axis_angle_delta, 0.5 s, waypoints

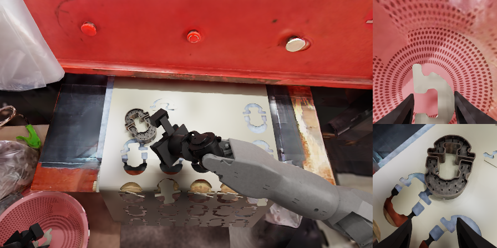R 517 72 127, 43 52 -74, 69 -71 -11, 50. L 286 485 -166, 26 -36 -90, -79 -61 2, 45. Camera 259 58 769, 44 -10 -89, -8 -99 7

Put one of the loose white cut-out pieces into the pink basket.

right position: 4.7 5.8 0.4; rotation: -0.94 0.33 0.02 12.0; gripper: 5.0
left position: 0.0 -0.4 -3.5; rotation: 0.41 -0.03 0.91 0.8; gripper: 3.8
